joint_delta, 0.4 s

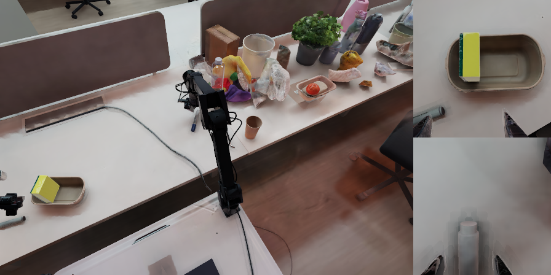R joints -9 128 108 -56 5 28, 475 -400 35, 17 -13 -98, -62 -78 0, 39. L joints 17 66 62 -57 24 38, 281 319 194, 53 -25 -81, -44 -90 -1, 56. Camera -202 -86 862, 51 -28 -82, -46 -89 1

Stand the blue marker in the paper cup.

R496521498525497494501 L500500500500500500501
